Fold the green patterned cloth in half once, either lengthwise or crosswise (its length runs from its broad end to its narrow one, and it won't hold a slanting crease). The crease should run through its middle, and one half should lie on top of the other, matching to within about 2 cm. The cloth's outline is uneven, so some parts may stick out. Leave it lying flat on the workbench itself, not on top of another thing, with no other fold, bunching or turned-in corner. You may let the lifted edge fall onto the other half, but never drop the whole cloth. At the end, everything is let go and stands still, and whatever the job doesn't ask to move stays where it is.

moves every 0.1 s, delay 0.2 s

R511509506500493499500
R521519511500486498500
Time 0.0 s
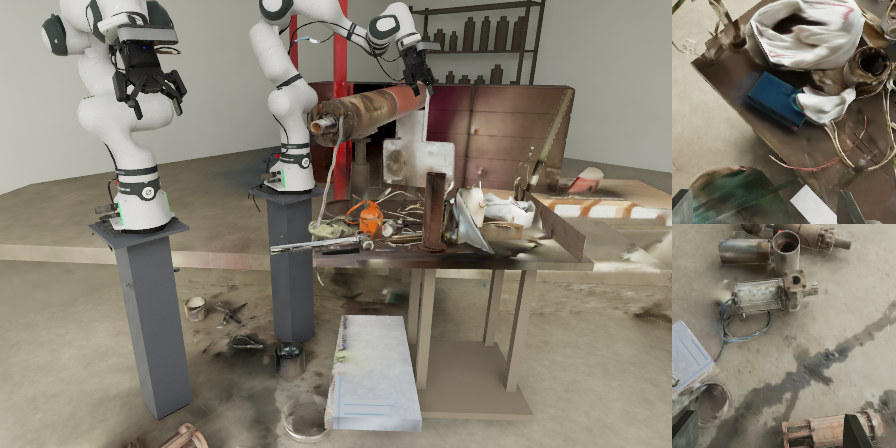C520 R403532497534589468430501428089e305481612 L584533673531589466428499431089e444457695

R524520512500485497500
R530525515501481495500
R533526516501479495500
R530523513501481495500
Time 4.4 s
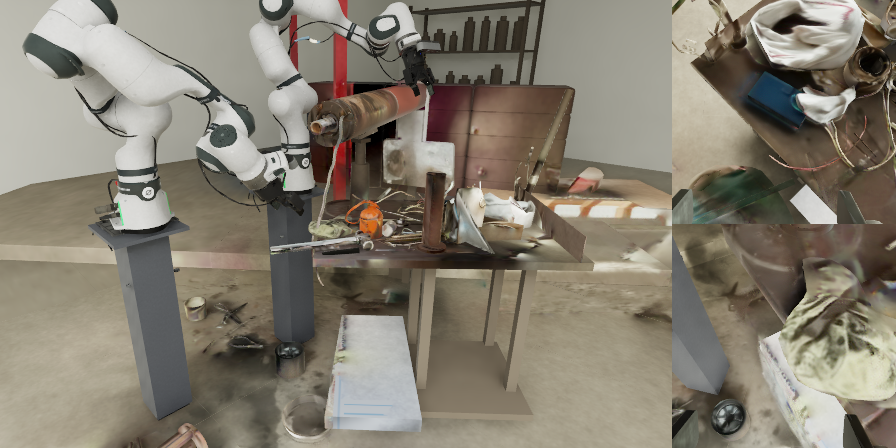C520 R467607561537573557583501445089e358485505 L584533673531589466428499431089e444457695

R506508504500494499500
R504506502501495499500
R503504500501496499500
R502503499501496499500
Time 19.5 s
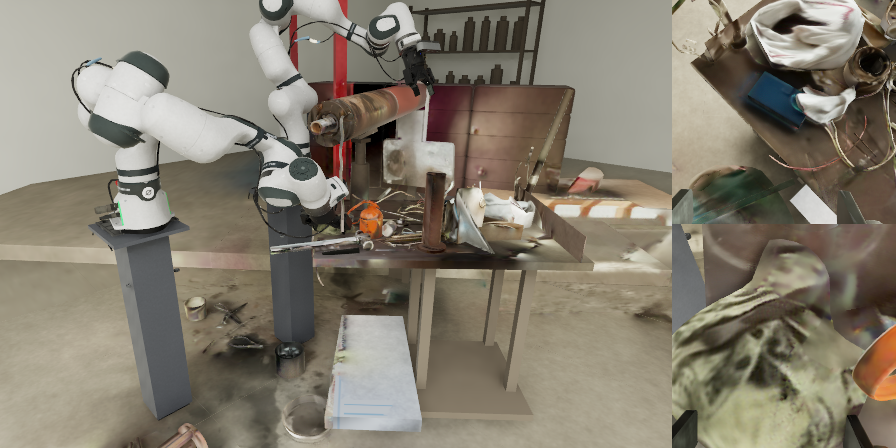C520 R496626570518572567596503472089e386520498 L584533673531589466428499431089e444457695

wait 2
R500500500500500500460
R500500500500500500460
R500500500500500500460
R499501499500500500460
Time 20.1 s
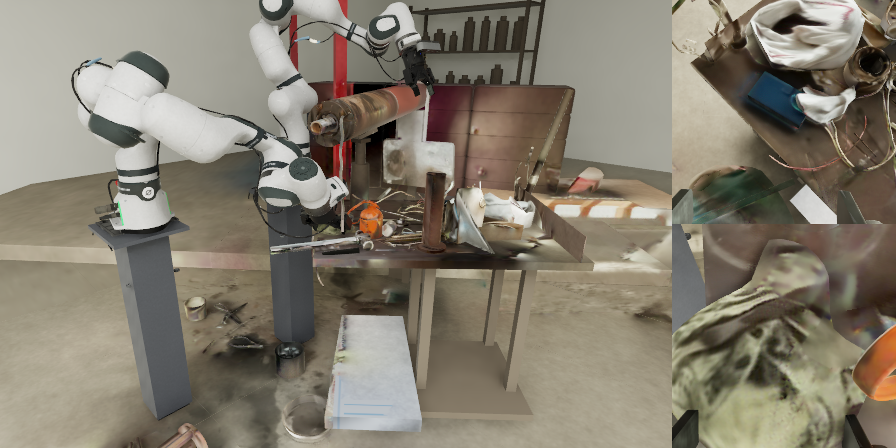C520 R496626570518572567596502472083e386520498 L584533673531589466428499431089e444457695

R499505497499500500460
R499506496499500500462
R498507495499501501471
R498508494499501501482
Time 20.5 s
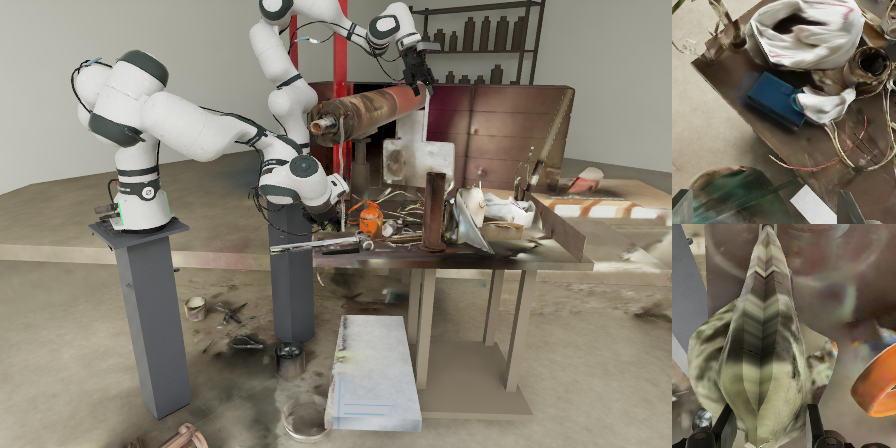C520 R497624571518572567596502473042e386519498 L584533673531589466428499431089e444457695

R498509494499501501492
R497509494
R498508495
R498507496
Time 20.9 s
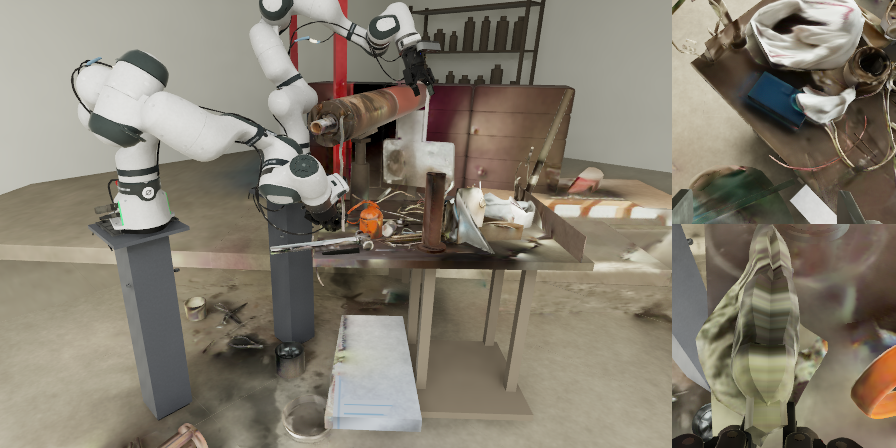C520 R497624571518572567596502473019e386519498 L584533673531589466428499431089e444457695

R498507496
R498507496
R498507496
R498507496
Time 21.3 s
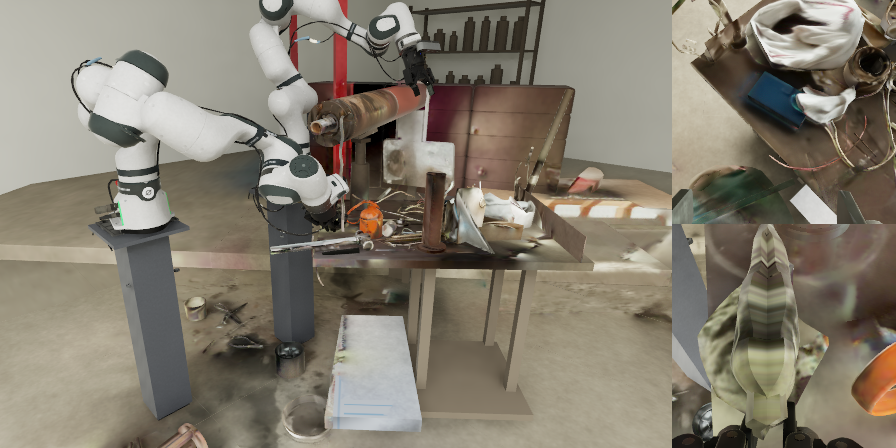C520 R497624571518572567596502473019e386519498 L584533673531589466428499431089e444457695

R498507496
R498507496
R498507496
R498507496
R498507496
R498507496
R498507496
R498507496
R498507496
R498507496
R498507496
R498507496
R498507496
R499501498499498499519
R500495500499496498519
R500494503499496498517
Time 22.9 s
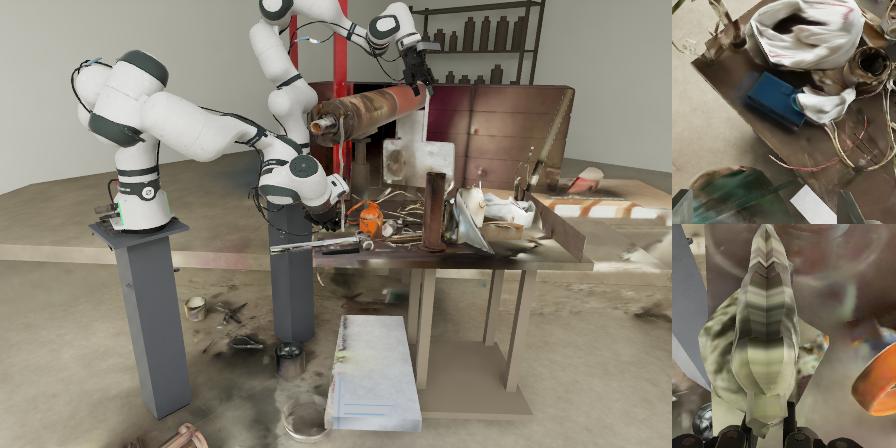C520 R497624571518572567596502473020e386519498 L584533673531589466428499431089e444457695

R501493506499497499508
R501493509499497499500
R501493509e500503499
R501493507e499503499
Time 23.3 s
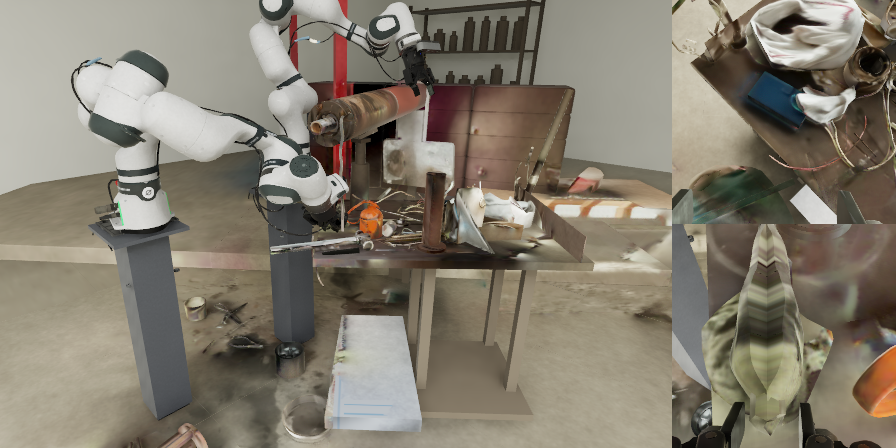C520 R497625571518572567596501474038e386519498 L584533673531589466428499431089e444457695

R501492505
R501492505
R501492505
R501492505
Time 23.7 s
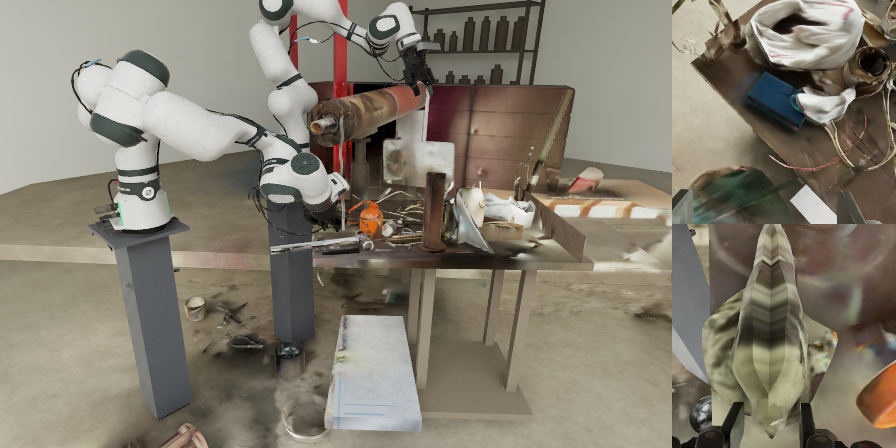C520 R497625572517573566597499475039e387519498 L584533673531589466428499431089e444457695

R500494504
R500496502
hold
hold
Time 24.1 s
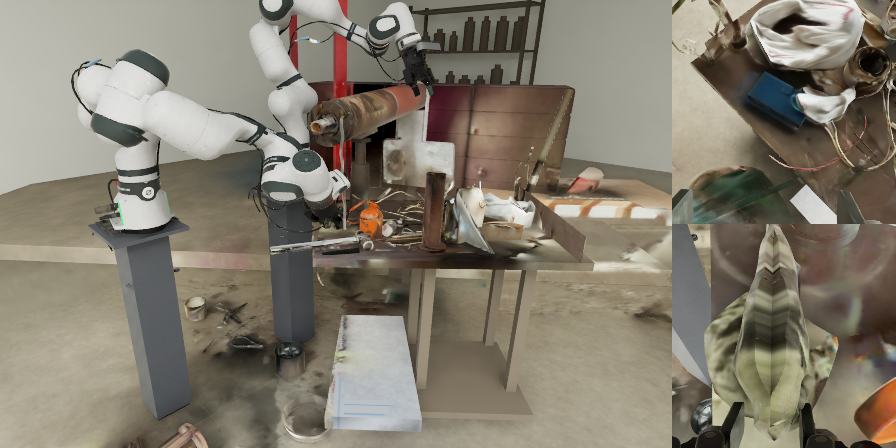C520 R497623574516573566597500476039e387519498 L584533673531589466428499431089e444457695

hold
hold
hold
hold
